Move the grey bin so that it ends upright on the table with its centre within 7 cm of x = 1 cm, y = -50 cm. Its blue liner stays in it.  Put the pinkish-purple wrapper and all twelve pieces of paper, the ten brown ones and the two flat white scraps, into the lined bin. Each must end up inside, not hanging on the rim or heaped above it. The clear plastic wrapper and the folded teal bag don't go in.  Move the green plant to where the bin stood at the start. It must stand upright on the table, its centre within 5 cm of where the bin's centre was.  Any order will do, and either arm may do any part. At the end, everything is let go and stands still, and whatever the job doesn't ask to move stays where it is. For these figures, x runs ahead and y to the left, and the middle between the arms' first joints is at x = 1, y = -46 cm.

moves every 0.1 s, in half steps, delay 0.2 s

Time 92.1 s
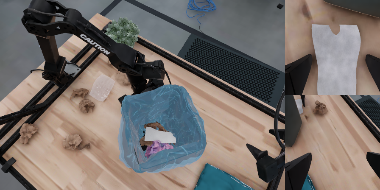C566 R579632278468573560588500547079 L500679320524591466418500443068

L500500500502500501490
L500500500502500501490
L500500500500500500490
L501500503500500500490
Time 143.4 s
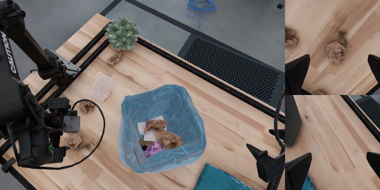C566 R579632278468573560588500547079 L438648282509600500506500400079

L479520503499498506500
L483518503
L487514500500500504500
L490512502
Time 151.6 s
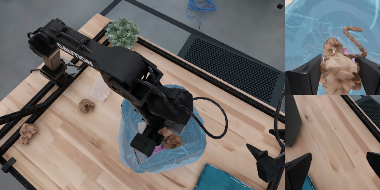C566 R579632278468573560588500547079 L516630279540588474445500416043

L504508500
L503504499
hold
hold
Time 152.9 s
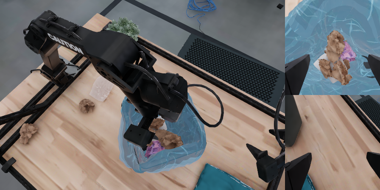C566 R579632278468573560588500547079 L509621284538590478452499412079

L441478533503488508500
L439488532503488508500
L434496532503486508500
L436502533502486510500
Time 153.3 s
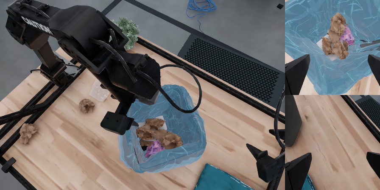C566 R579632278468573560588500547079 L495614292535592484461499408079

L436514533502486510500
L439526532502486510500
L441532528502486510500
L443536527500486509500
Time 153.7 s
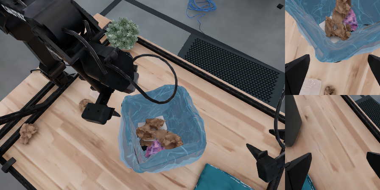C566 R579632278468573560588500547079 L483616297531594488470498405079

L447542525499486511500
L450546524499488511500
L448546523501488512500
L448548523502486510500
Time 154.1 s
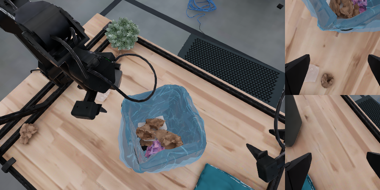C566 R579632278468573560588500547079 L472623303526596492479497402079

L449550521502486510500
L452550523501486512500
L452550523503486513500
L451550522503488513500
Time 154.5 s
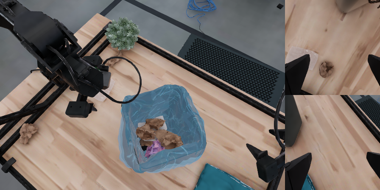C566 R579632278468573560588500547079 L461634308519598495490497401079

L452552520502488514500
L454554519503486513500
L457550518503488513500
L471532512501492507500
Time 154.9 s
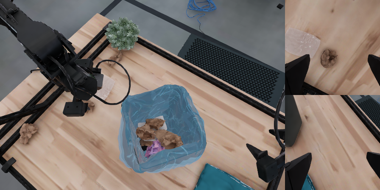C566 R579632278468573560588500547079 L452643312511599498498498400079

L479524510501494507500
L478524509501494507500
L478526509501494507500
L483520507500494504500
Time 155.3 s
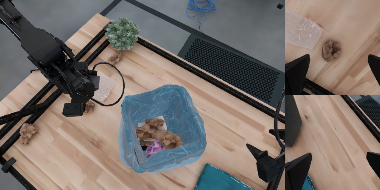C566 R579632278468573560588500547079 L446649314505600499504499400079

L487516504
L488512505501496503500
L491510504
L494508504
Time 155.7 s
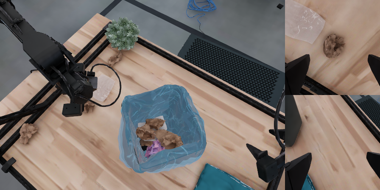C566 R579632278468573560588500547079 L443653316502600500507500400079

L495508502499498502500
L495508502
L492508503
L494506504501498503500
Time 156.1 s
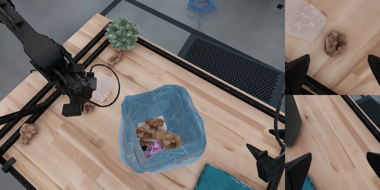C566 R579632278468573560588500547079 L441655317501600500508500400079

L498504504
L500502500
hold
hold
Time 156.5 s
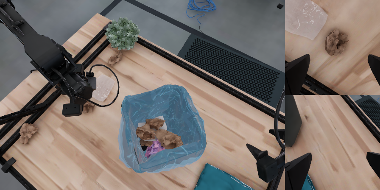C566 R579632278468573560588500547079 L440656317500600500509500400079

hold
hold
L501530503500490500500
L502558501501480498500
L501568503500478500500
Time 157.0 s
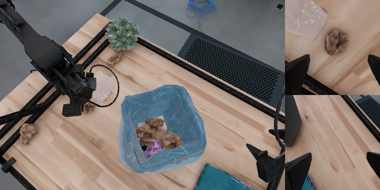C566 R579632278468573560588500547079 L440657317499600500510500401079

L500540500500488500500
L500532500
L501532498498498499500
L502536501
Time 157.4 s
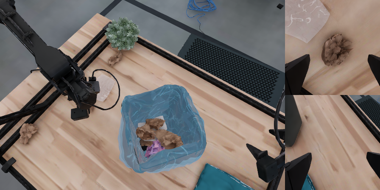C566 R579632278468573560588500547079 L441667317500600500521500402079

L502528501
L500522500500498500500
L500518500
L500516500
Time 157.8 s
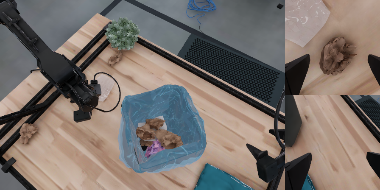C566 R579632278468573560588500547079 L441674317500600500522500402079

L500512500
L500510500
L500510500
L500510500
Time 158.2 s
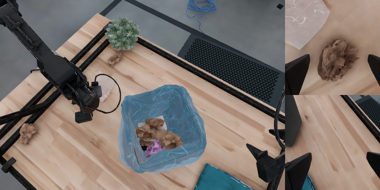C566 R579632278468573560588500547079 L441676317500600500523500403079

L500508500
L500506500
hold
hold
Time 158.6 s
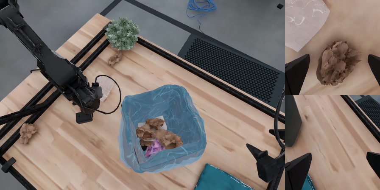C566 R579632278468573560588500547079 L441678317500600500523500403079

hold
hold
L500500500500498500460
L498500499500498500460
L500500500500500500460
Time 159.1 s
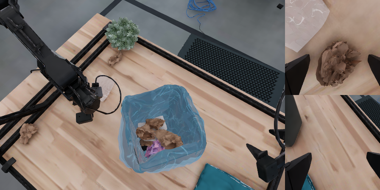C566 R579632278468573560588500547079 L441678317500600500523500403073

L499500502500500500460
L500500500500500500464
L500500500500500500475
L500500500500500500475
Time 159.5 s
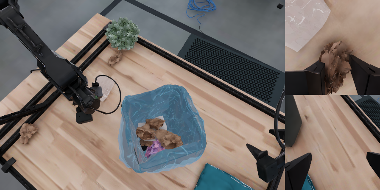C566 R579632278468573560588500547079 L441678317500600500523500403026

L500500500500500500475
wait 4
L512474495501504498508
L522450491500508496500
L536420487505512496500
L544406484508514497500
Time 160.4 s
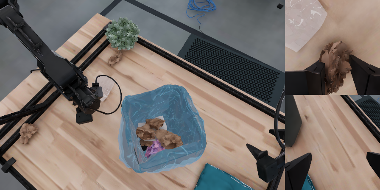C566 R579632278468573560588500547079 L442675316501600499522499402026

L550398481506518492500
L548400484502520487500
L547400483495520479500
L541400485489520474500
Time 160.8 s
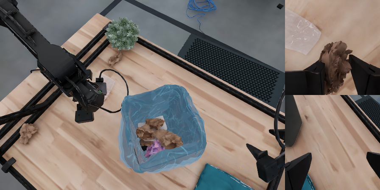C566 R579632278468573560588500547079 L452654312507600502509502400026

L539400486486520470500
L538400488484520469500
L542398483487520473500
L548398482489520477500
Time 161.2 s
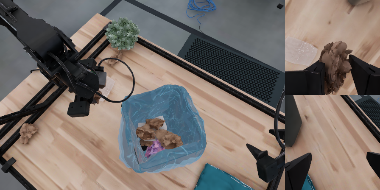C566 R579632278468573560588500547079 L460637309522597493497493400026

L560406474495520484500
L568416472501518489500
L567444469504516493500
L563464469504516497500
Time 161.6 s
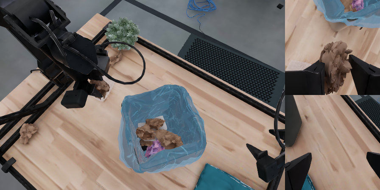C566 R579632278468573560588500547079 L471617305534592483482488402026

L563478469504516500500
L539486481503510499500
L539498480502510496500
L551504470503512495500
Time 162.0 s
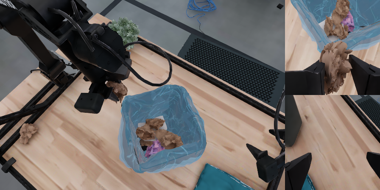C566 R579632278468573560588500547079 L483610299534592481472491405026

L566506464503516495500
L540504478502510496500
L537512476502510496500
L546522467501512494500
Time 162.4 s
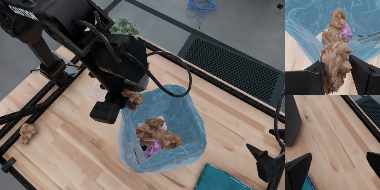C566 R579632278468573560588500547079 L493611293535592480464494407026

L559528463503516490500
L536518478501510494500
L531524480502508496500
L540538475502508496500
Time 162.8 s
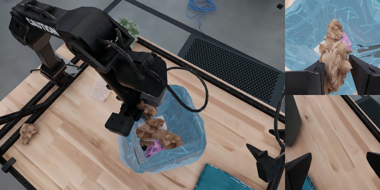C566 R579632278468573560588500547079 L502616287537590478455497411026

L546544472502510496500
L530532481502508496500
L522524487502506496500
L521526486501506498500
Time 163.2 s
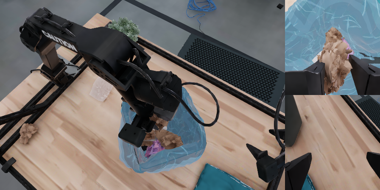C566 R579632278468573560588500547079 L509623283538590477450498413026

L522526489501506498500
L516522490
L513518491501502498500
L511514492501502498500
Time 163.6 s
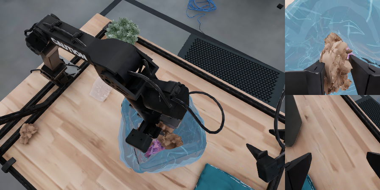C566 R579632278468573560588500547079 L513627281539589476447499415026

L507512495
L506510496501502498500
L506508496
L506508496
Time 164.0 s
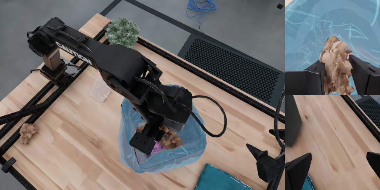C566 R579632278468573560588500547079 L515629280539589475447500415026

L506508496500502500500
L506508496
L502504496
hold
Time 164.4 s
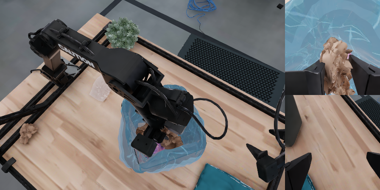C566 R579632278468573560588500547079 L516631279540588475446500416026

hold
hold
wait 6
L502498501500502500540
L500496500500502500540
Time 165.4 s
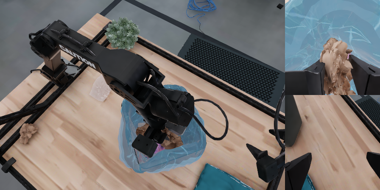C566 R579632278468573560588500547079 L516631279539588475446501416026

L488470519504490497540
L477446540505480496523
L466428559507470495511
L457428568508468493500
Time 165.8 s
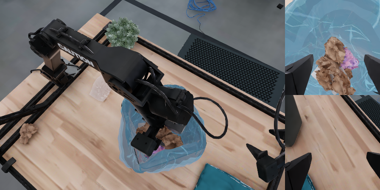C566 R579632278468573560588500547079 L515628281541589477448502415073

L457446570508470493500
L462466566505474494500
L464476562505476496500
L476486537501486498500
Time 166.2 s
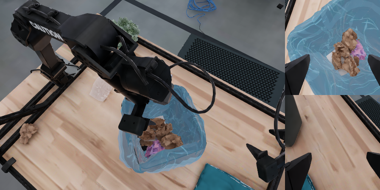C566 R579632278468573560588500547079 L506614295549587492468510406079

L476494539499486497500
L468500553500480496500
L460500565498476495500
L476498539499486497500
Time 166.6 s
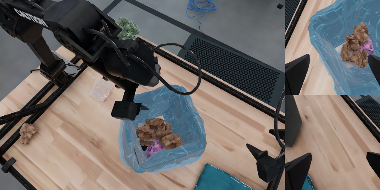C566 R579632278468573560588500547079 L501612304552585499481511402079

L474504538497486496500
L464508549496482495500
L458514561496476495500
L474508538499484497500
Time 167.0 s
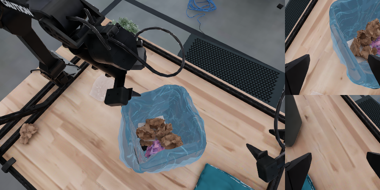C566 R579632278468573560588500547079 L494613314554584504493509401079

L475512537498484499500
L465518547496480500500
L457522559494476499500
L458526555494474499500
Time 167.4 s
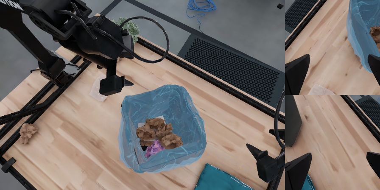C566 R579632278468573560588500547079 L488615323555583509506507400079

L460530556496472500500
L465530547496474503500
L467534546496474503500
L467540548498474504500
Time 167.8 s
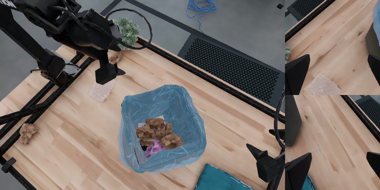C566 R579632278468573560588500547079 L481620333553583515522504403079

L468540545498474504500
L469544543499476502500
L469550543500476500500
L468554545502474501500
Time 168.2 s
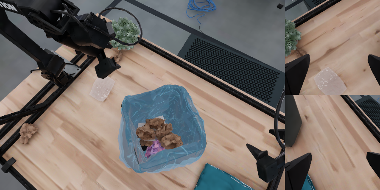C566 R579632278468573560588500547079 L474628343547585524541503409079

L482532527502484501500
L483534525503486499500
L477546531502484496500
L471558539504478497500
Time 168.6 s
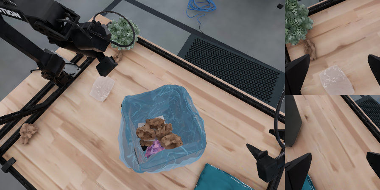C566 R579632278468573560588500547079 L470636349544584531552504415079

L483536525502486496500
L484536523503488495500
L478548529505484491500
L474556534506482492500
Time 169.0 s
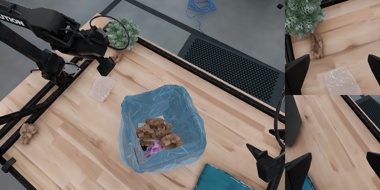C566 R579632278468573560588500547079 L465645355543582537561504421079

L482536522503488495500
L486528520500490496500
L486530520501490494500
L486528518503490495500
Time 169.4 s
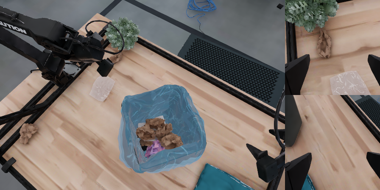C566 R579632278468573560588500547079 L462653360542580543568503427079

L488522514502492496500
L492518512501494498500
L493516510501494498500
L494512508
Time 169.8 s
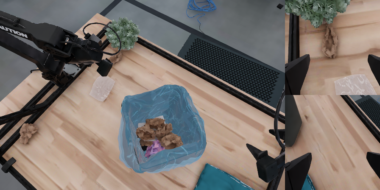C566 R579632278468573560588500547079 L459659364542578547573502432079

L495508506501496498500
L495508504
L495508504501496498500
L497508505
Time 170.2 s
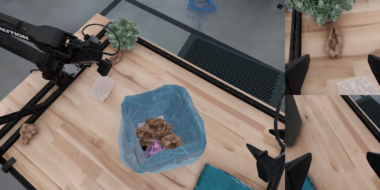C566 R579632278468573560588500547079 L458660365542577548574501433079

L497508505501496498500
L498504504
hold
hold
